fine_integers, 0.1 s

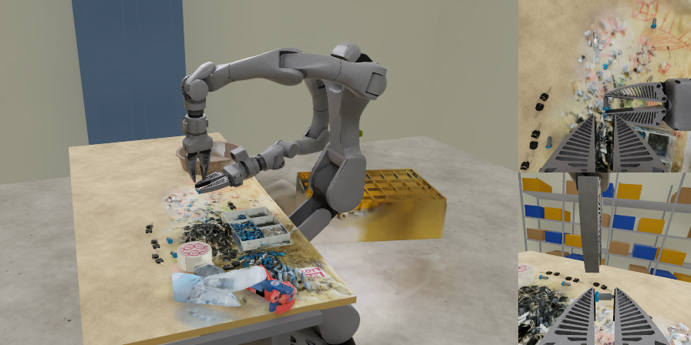R 567 -16 116, 96 19 -20, 22 -97 13, 32. L 580 11 169, -4 -12 -99, -98 -18 6, 29. Camera 960 1686 808, -32 -88 -34, -94 34 0
56681,-1630,11602,-23693,-3884,-19647,3195,58008,1140,16918,23240,-19358,765,2936

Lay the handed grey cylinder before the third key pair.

56754,90,12497,-23143,-3330,-20451,2577,58011,1154,16901,23245,-19367,769,3037
